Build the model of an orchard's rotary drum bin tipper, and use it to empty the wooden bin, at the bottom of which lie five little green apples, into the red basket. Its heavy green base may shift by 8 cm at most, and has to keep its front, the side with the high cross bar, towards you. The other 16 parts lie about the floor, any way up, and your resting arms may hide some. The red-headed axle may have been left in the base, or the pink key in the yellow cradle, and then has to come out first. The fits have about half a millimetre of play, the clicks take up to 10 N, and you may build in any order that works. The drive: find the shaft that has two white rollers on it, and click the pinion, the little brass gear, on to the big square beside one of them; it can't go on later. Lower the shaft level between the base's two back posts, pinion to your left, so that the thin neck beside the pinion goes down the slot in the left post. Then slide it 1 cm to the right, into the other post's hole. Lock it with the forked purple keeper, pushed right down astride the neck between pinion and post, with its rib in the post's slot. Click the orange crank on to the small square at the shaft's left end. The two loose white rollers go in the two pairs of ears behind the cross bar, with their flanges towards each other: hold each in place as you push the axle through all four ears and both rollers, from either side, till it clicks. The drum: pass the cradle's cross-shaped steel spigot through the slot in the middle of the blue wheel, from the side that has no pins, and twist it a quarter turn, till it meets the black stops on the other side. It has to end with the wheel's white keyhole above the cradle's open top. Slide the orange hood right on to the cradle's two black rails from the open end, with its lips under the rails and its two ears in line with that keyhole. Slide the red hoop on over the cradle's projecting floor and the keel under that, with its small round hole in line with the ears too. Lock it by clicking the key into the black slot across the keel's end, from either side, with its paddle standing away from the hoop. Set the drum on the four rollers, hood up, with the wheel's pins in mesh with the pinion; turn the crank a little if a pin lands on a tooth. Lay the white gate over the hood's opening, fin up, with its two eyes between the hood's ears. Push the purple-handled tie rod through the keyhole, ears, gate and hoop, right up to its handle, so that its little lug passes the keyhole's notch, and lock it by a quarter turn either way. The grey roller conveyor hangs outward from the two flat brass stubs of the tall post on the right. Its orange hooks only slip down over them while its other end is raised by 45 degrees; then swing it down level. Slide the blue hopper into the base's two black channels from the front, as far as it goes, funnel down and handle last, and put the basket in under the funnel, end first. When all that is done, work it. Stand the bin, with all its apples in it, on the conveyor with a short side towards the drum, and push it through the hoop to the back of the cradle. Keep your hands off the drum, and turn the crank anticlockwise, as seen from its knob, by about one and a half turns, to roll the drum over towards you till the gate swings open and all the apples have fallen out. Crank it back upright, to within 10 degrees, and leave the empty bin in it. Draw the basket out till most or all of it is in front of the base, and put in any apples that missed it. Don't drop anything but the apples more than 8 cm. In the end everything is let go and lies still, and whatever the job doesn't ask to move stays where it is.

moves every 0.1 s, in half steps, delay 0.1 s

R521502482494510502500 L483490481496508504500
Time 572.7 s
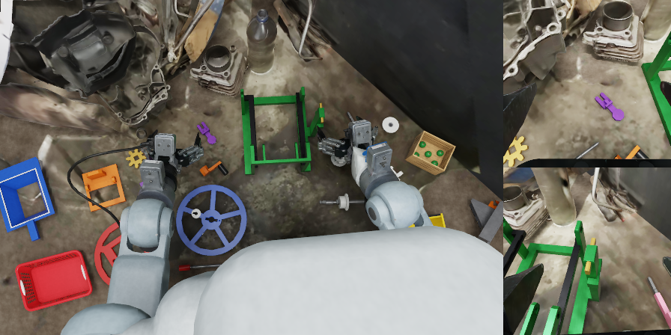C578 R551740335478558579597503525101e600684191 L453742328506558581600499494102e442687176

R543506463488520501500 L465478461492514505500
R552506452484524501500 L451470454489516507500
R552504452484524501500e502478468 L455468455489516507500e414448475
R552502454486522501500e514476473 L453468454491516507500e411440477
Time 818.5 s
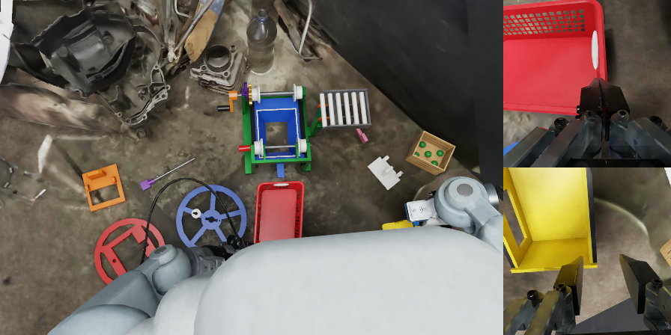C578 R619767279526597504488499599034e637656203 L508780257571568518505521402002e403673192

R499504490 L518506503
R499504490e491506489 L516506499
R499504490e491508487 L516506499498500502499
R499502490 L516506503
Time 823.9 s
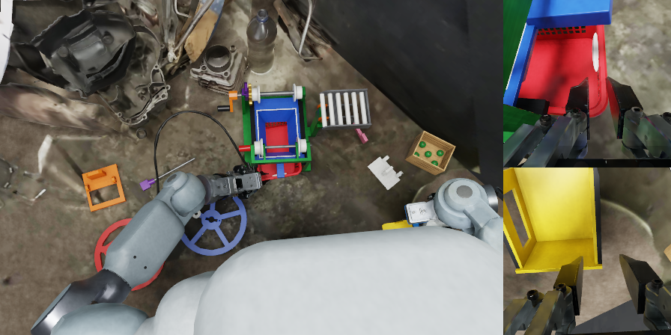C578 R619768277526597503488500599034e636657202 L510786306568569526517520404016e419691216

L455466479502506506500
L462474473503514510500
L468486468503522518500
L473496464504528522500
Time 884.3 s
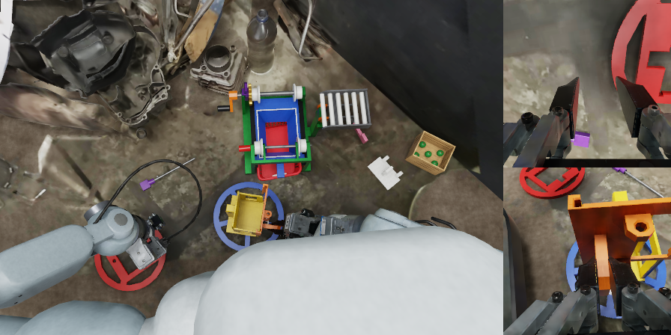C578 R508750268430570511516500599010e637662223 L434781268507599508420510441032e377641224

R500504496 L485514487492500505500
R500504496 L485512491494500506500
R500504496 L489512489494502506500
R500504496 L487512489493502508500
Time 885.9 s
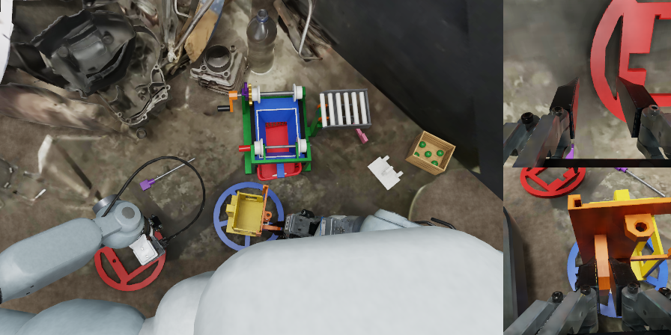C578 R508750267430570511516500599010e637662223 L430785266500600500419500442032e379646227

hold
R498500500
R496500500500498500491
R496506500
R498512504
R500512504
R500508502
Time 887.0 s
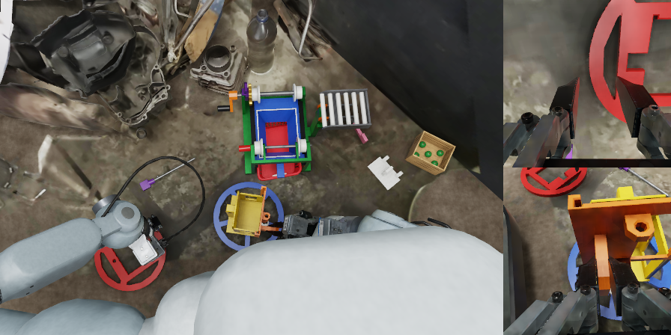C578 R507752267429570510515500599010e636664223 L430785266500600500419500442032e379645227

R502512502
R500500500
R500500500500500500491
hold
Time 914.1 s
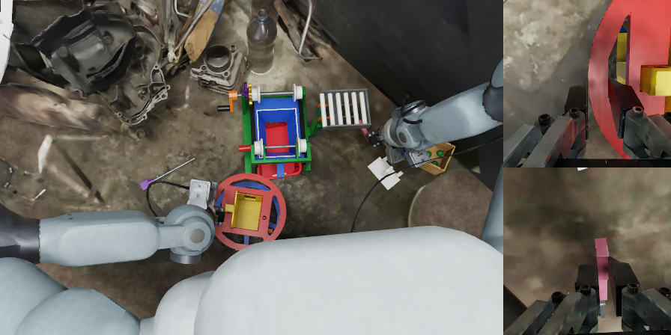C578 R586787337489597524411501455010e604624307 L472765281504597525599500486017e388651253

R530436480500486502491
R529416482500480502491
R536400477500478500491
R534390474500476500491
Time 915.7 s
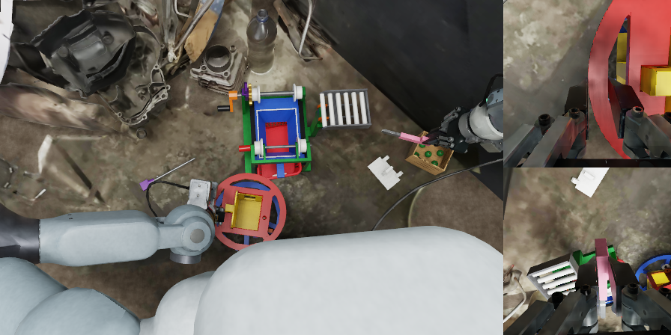C578 R594717313475597507472500404010e631567263 L472765281504597525599500486017e388651253

R445452480502468502491
R439460481502466500491
R437466481502466500491
R431472481500466500491e498500504
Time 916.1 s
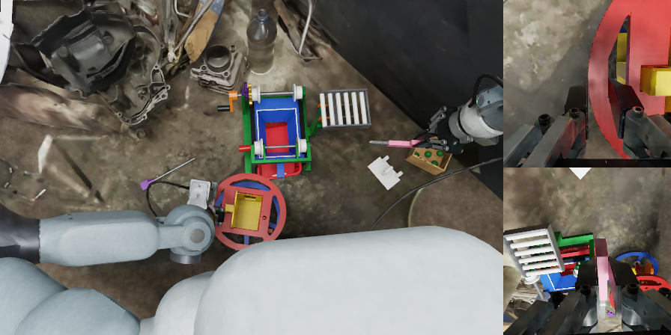C578 R584708309474597502494500400010e630563258 L472765281504597525599500486017e388651253

R431480479500468500491e501508510
R427486484502470502491
R429492483500468502491
R427498484500468500491
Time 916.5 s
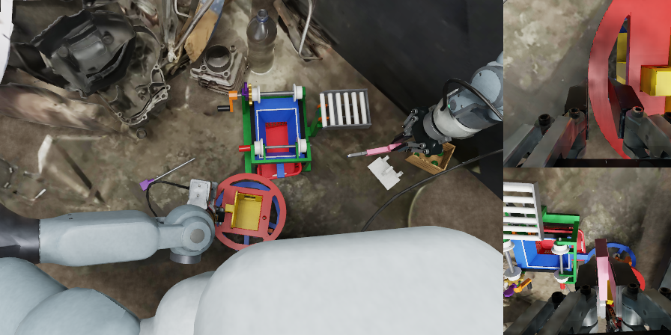C578 R571704305474597497517501402010e629563261 L472765281504597525599500486017e388651253

R429502487500470500491
R429506489500470500491e461504559
R429510491500472500491
R428514495500472500491
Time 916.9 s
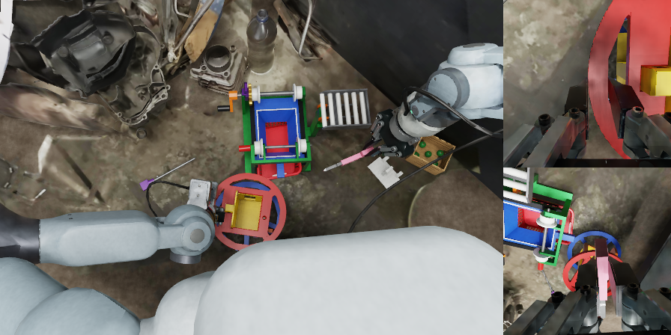C578 R555704302476597490541501409010e620563274 L472765281504597525599500486017e388651253

R432518497500474500491
R432522499500474502491
R432524501500474502491
R434526503502476500491
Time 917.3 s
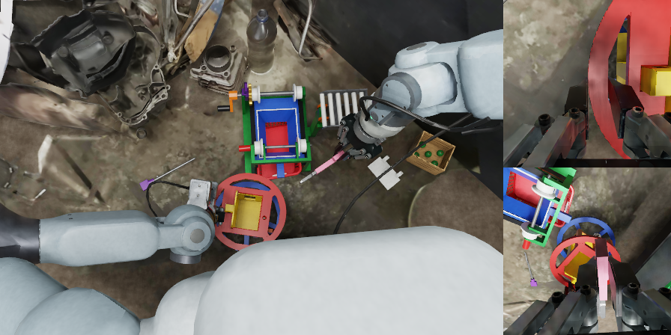C578 R541708301478596485558500418010e609565287 L472765281504597525599500486017e388651253

R435528505502476500491
R437530505500476500491
R435532507500478500491
R437536509502478500491
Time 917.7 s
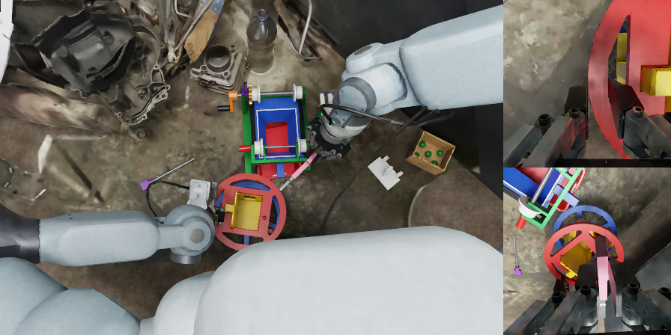C578 R528714301481596481571500430010e595569298 L472765281504597525599500486017e388651253

R439536509502478502491
R441538510500478502491
R441540512500480500491
R441542514502480500491
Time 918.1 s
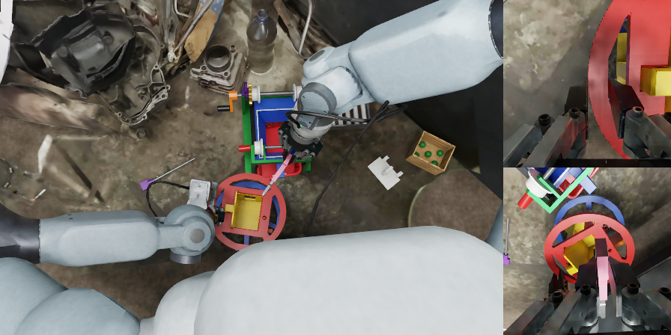C578 R516722302484596479581500442010e582577307 L472765281504597525599500486017e388651253

R443542516502480500491e464564531
R445544514500480500491e474574530
R443546516500482502491
R445548516500482502491
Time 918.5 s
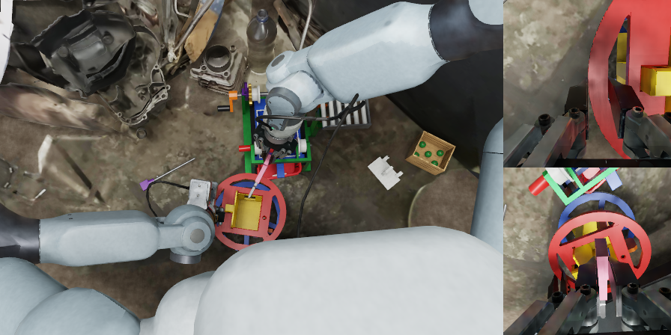C578 R506731304488597477589500455010e572589313 L472765281504597525599500486017e388651253

R448548518500482500491e463568517
R450550520502482500491e469574516
R446550520500484502491
R450552518500482502491
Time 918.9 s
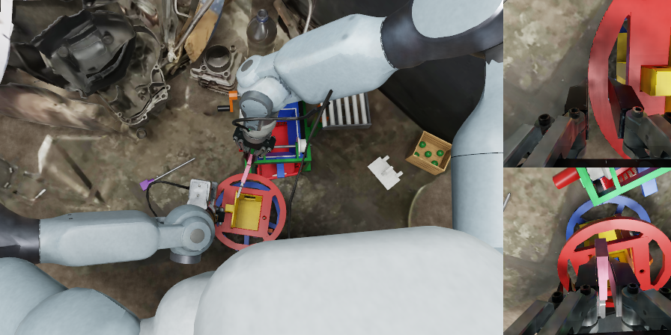C578 R497740306491597476594500467010e565600316 L472765281504597525599500486017e388651253

R454552523502484502491
R475532516502492500491e482544501
R481528517502492500491e492546499
R475530516500490500491
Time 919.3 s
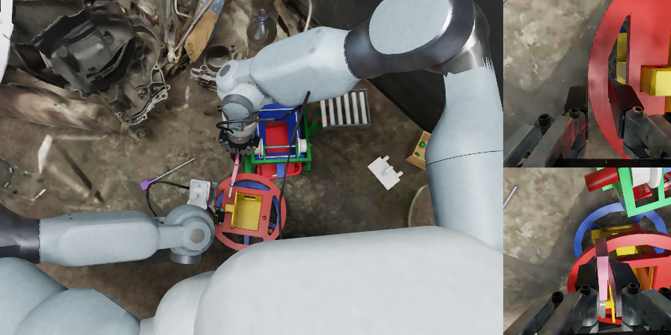C578 R489750309494597475598501479010e556612316 L472765281504597525599500486017e388651253

R473530510500490500491
R477520506
R494516500
R502514494
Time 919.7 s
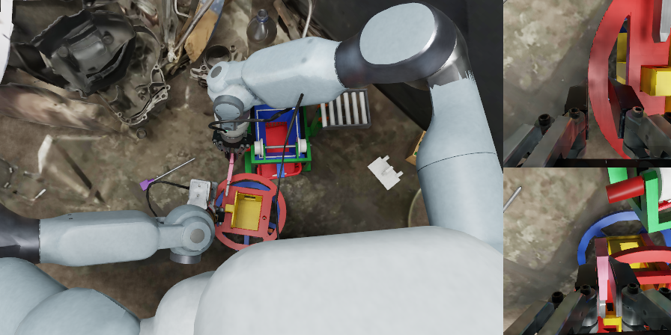C578 R486755310495597474599500484010e555621316 L472765281504597525599500486017e388651253

R507512492
R509512493500498500491
R509510493
R507510492
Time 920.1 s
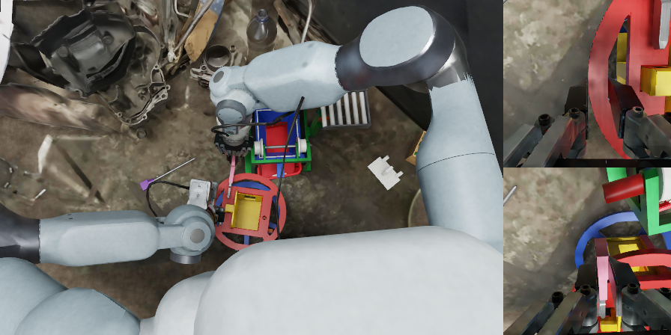C578 R487758309495597475599501485010e556623316 L472765281504597525599500486017e388651253

R507510492
R504508494e494494500
R502504498e494492500
hold
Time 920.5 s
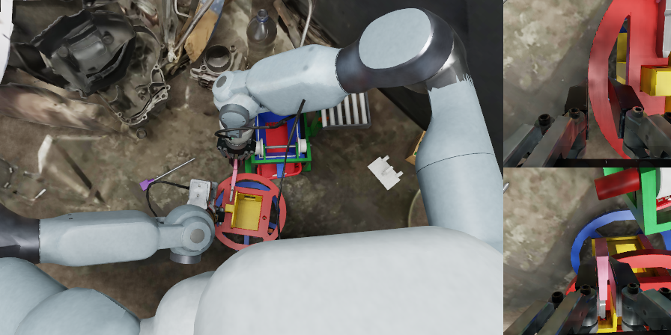C578 R488760308495596474599501485010e556623316 L472765281504597525599500486017e388651253

R498496502
R498496502
R498498502
R498498504
R498498502
hold
R498498504
R498498504
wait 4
R500502500498500500491 L500502500
R502506500496500498491
R501506492
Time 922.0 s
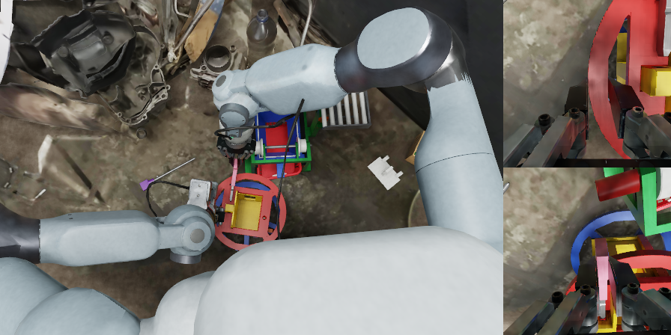C578 R488760308496596474599501485010e555623316 L472765281504597525599500486017e389652253

R497502486
R497500486
R497500488
R497502490
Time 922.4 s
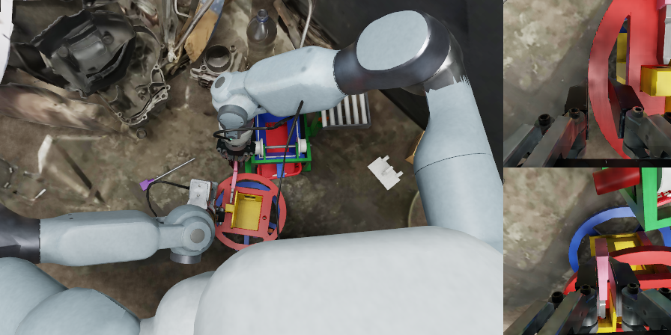C578 R488760307497596473599499485010e555625316 L472765281504597525599500486017e389652253

R499502488
R499502488
R499500486
R497500482
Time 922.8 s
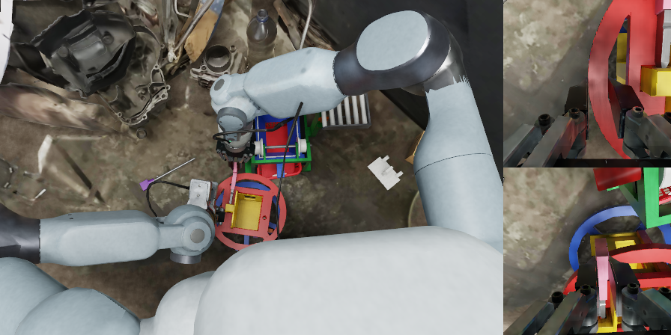C578 R488761306497596473599499485010e555625316 L472765281504597525599500486017e389652253

R496500476
R496500472
R494498469
R494498471
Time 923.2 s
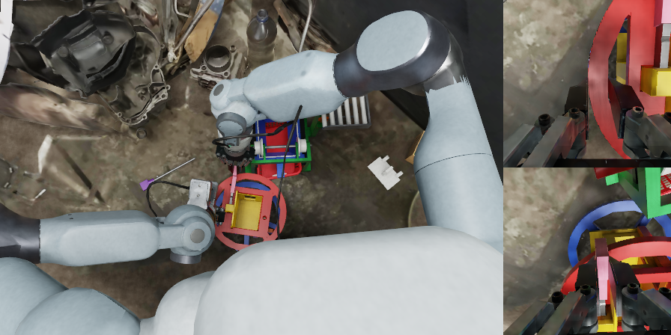C578 R488761303497596474599499485010e555625316 L472765281504597525599500486017e389652253

R496500474
R496500474
R496500474
R496500478
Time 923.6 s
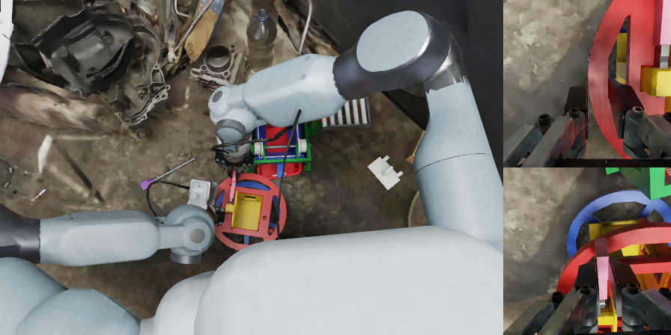C578 R487761300497596473599499485010e555625316 L472765281504597525599500486017e389652253

R495500482
R497500486
R499498488
R497498486 L500500502
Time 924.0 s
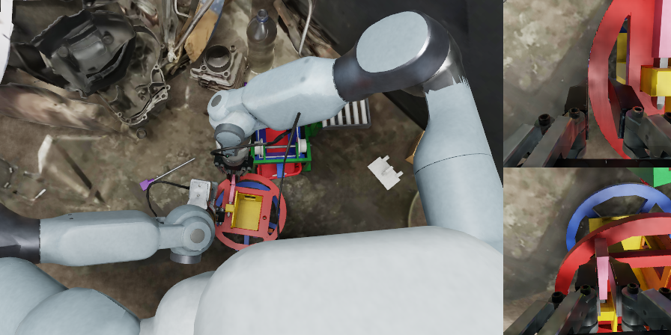C578 R487761298497596473599499485010e555625316 L472765281504597525599500486017e389652253

R497498486 L500498504
R497498486 L502498506
R497496484 L501498508
R497496484 L501498510
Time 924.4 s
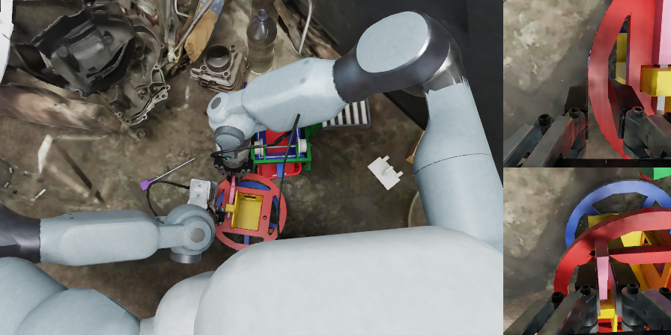C578 R487761296497596473599499485010e555625316 L472765281504597525599500486017e389652253

R495496486 L501498512
R495496482 L501496514
R496496480 L501496514
R496496480 L501496514
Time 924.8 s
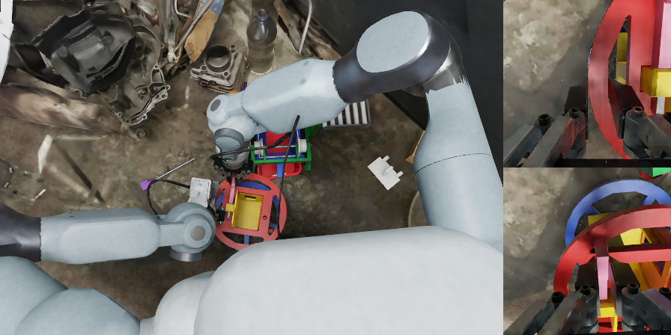C578 R487761296497597474599499484010e555625316 L472765282503597524599500486017e389652254

R495496482 L501496514
R495496482 L501496514
R495496482 L501496514
R495496482 L501496514
R495496482 L501496514
R495496482 L501496514
R495496482 L501496514
R499496492498500502491 L501498508
R500498500500500500491 L500500500500500500490
R500498498500500500517 L500500502500500500517
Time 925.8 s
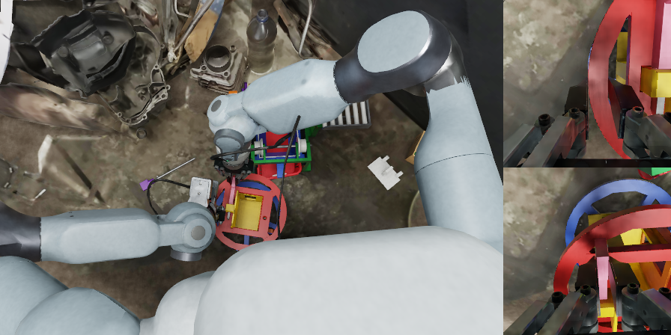C578 R487761296497597474599499484010e555625316 L472765282503597524599500486017e389652254

R498498498500500500517 L500500502500500500517
R500498498500500500513 L500500502500500500515
L502500500500500500505
hold
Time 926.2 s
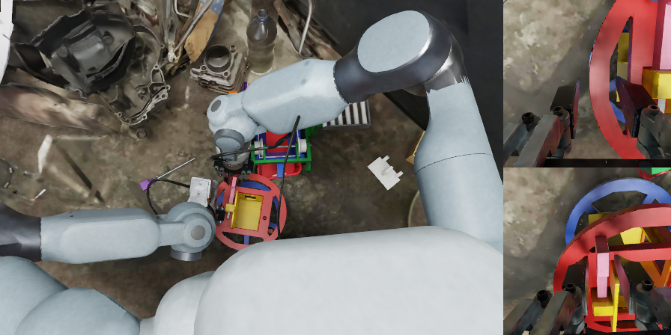C578 R487760296497597474599499484024e555625316 L472765282503597524599500486032e389652254

hold
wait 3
L499470492
L497440486
L503450488
